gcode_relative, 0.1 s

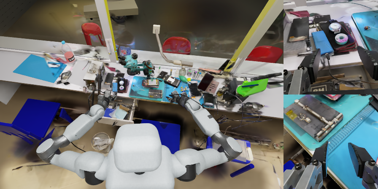R 612 -253 47, 65 41 -64, 54 -84 0, 34. L 630 219 111, 83 -24 -50, -27 -96 1, 56. Camera -107 -18 1215, 54 0 -84, -3 -100 -2

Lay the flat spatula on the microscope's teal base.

T1 G91 G1 X-2.7 Y-8.7 Z0.0 A-0.1 B-0.2 C-3.9 S33.6
T2 G91 G1 X0.0 Y0.0 Z0.0 A0.0 B0.0 C0.0 S57.1
